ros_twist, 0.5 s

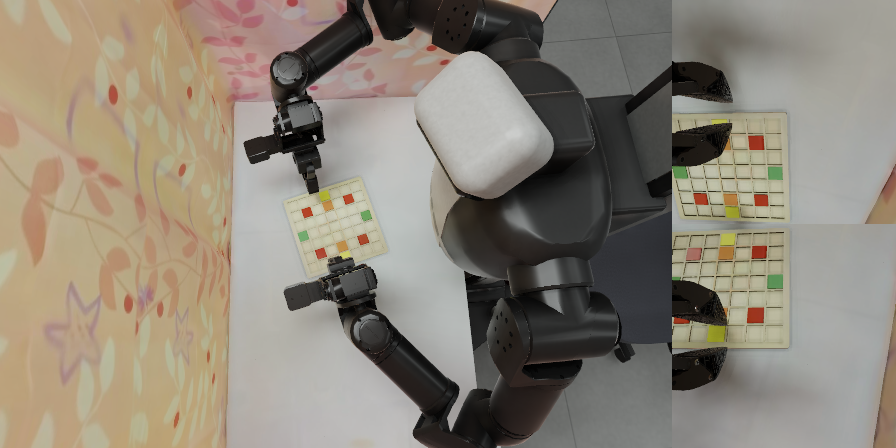R 326 -174 59, -1 25 -97, 22 -95 -24, 24. L 282 55 70, 11 -24 -96, 19 -95 26, 23. Camera 296 221 1175, -2 -25 -97, -100 10 0

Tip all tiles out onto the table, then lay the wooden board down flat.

right_twist: {linear: {x: -0.004, y: 0.004, z: -0.003}, angular: {x: -0.01, y: 0.03, z: 0.02}}
right_gripper: {position: 0.023}
left_twist: {linear: {x: -0.009, y: -0.018, z: -0.009}, angular: {x: 0.02, y: 0.06, z: 0.01}}
left_gripper: {position: 0.023}
